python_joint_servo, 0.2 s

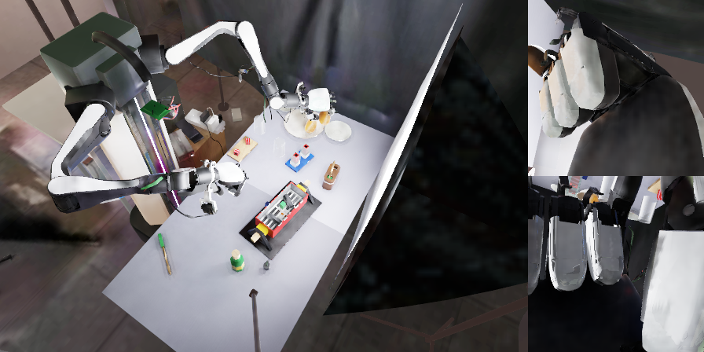R joints -10 -52 49 -135 23 57, 370 -77 151, -36 21 -91, -53 -85 2, 19, tips 33 92 71, 35 47 75, 22 74 4, 40 70 -7, 51 71 -24. L joints 56 -55 75 103 66 -66, 504 480 95, 46 -3 -89, 80 46 40, 39, tips 35 -100 83, 36 -34 86, 20 -70 21, 33 -71 6, 48 -69 -7. Camera 799 -554 1161, -28 49 -83, 87 50 0
right.servo_j([-0.168, -0.914, 0.847, -2.361, 0.402, 0.990])
right.gripper.move(0.019)
right.move_thumb(0.033, 0.092, 0.071)
right.move_index(0.035, 0.047, 0.075)
right.move_middle(0.022, 0.074, 0.004)
right.move_ring(0.040, 0.070, -0.007)
right.move_little(0.051, 0.071, -0.024)
left.servo_j([0.986, -0.968, 1.318, 1.791, 1.155, -1.159])
left.gripper.move(0.039)
left.move_thumb(0.035, -0.100, 0.083)
left.move_index(0.036, -0.034, 0.086)
left.move_middle(0.020, -0.070, 0.021)
left.move_ring(0.033, -0.071, 0.006)
left.move_little(0.048, -0.069, -0.007)

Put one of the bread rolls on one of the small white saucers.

right.gripper.move(0.026)
left.servo_j([0.868, -1.097, 1.519, 1.687, 1.114, -1.013])
left.gripper.move(0.000)
left.move_thumb(0.034, -0.101, 0.084)
